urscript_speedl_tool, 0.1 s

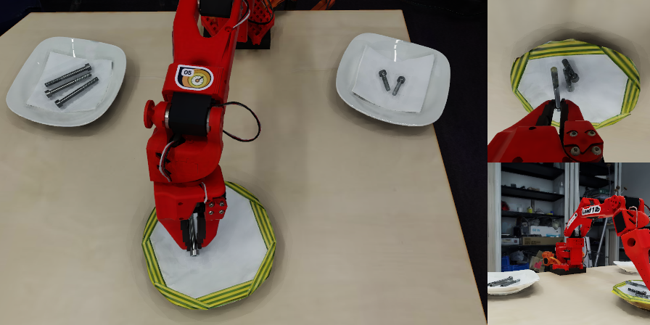R -43 423 132, -6 92 -39, 98 12 15, 5. Camera 457, 0 88 47, 100 0 0

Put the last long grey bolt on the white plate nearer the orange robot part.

speedl(in_tool([0.033, -0.062, -0.125, 0.08, -0.02, 0.16]), a=5)
rq_move(255)
